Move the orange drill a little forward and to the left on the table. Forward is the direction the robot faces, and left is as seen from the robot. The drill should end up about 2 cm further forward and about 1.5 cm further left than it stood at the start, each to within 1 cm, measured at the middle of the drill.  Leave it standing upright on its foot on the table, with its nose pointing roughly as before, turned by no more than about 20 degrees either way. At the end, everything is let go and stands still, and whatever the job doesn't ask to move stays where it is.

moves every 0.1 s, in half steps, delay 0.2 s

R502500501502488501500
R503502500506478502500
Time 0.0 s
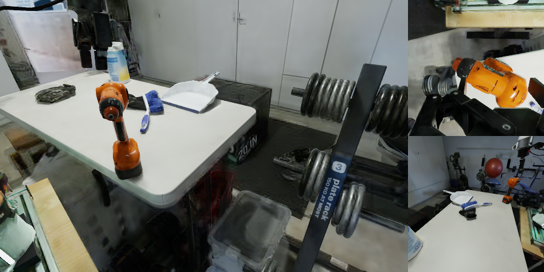C532 R437537376493597476432513572088e349470318

R506504502509462501500
R509504501513452502500
R511506498514446501500
R511506495516444502500
R511506495517442500500
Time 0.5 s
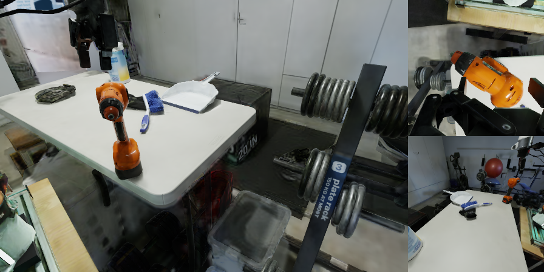C532 R438538377494597477421509560088e349470317

R510506497517442500500
R510506497516442499500
R510506497516442499500
R508506499517442500500
R508506499517442500500
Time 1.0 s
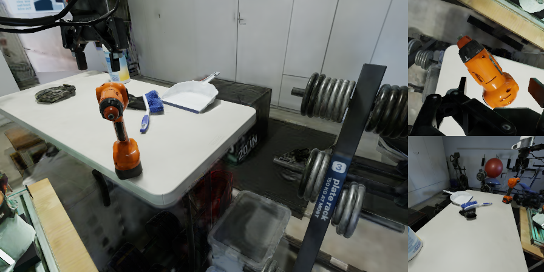C532 R440539377498599484405503530088e350472311

R510506500517442500500
R510506500517442500500
R508506499517440500500
R507504500518440498500
R506502499516452499500
